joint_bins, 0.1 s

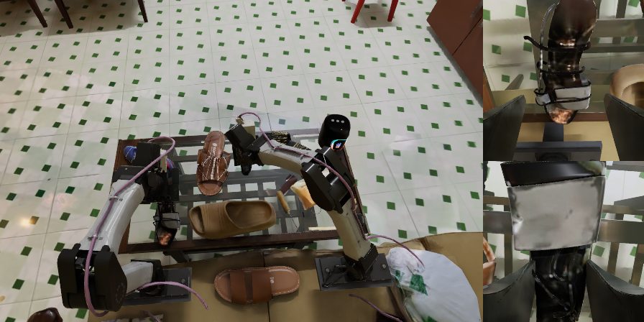R joints 41 129 95 -25 20 32, 420 2 18, 59 6 -80, 7 -100 -2, 47. L joints -8 73 53 -51 -2 -7, 238 281 106, 33 -1 -94, -1 -100 1, 82. Camera -134 48 964, 50 -3 -87, -7 -100 -1

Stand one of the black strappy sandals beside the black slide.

128 128 127 130 129 128 210 128 128 128 128 128 128 240
